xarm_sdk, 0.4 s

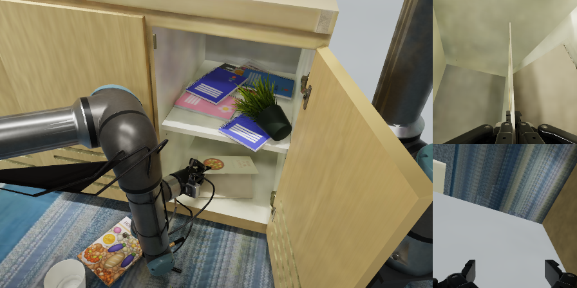R 364 -852 870, 47 -2 -88, 2 100 -1, 88. L 469 -111 235, 66 -71 -25, -33 2 -94, 3. Camera -326 -4 1006, 77 -13 -63, -11 -99 6
right.set_servo_cartesian([364.0, -851.9, 869.9, -179.1, 28.0, 179.0])
right.set_gripper_position(850)
left.set_servo_cartesian([469.4, -111.0, 235.5, -104.7, -12.8, -133.5])
left.set_gripper_position(33)

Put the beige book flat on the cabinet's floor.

left.set_servo_cartesian([492.2, -111.1, 171.7, -106.2, -13.8, -133.1])
left.set_gripper_position(0)
